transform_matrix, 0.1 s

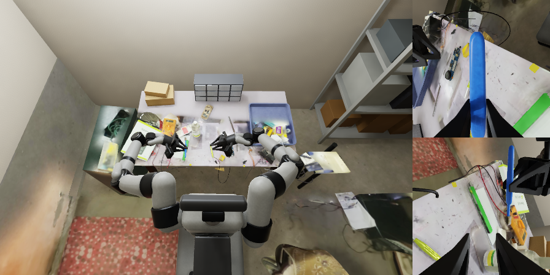R 396 -10 114, -15 90 -41, 45 43 78, 26. L 385 142 108, -17 -84 -52, -40 54 -74, 14. Camera -122 11 1205, 46 1 -89, 1 -100 -1
right matrix: -0.880 0.451 -0.150 0.396 0.067 0.431 0.900 -0.010 0.470 0.782 -0.409 0.114; gripper: 0.026
left matrix: -0.900 -0.404 -0.165 0.385 -0.090 0.542 -0.836 0.142 0.427 -0.737 -0.524 0.108; gripper: 0.014

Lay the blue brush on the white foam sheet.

right matrix: -0.918 0.357 -0.174 0.401 0.068 0.572 0.817 -0.008 0.392 0.738 -0.549 0.101; gripper: 0.027
left matrix: -0.934 -0.311 -0.178 0.391 -0.079 0.663 -0.744 0.160 0.349 -0.681 -0.644 0.093; gripper: 0.000
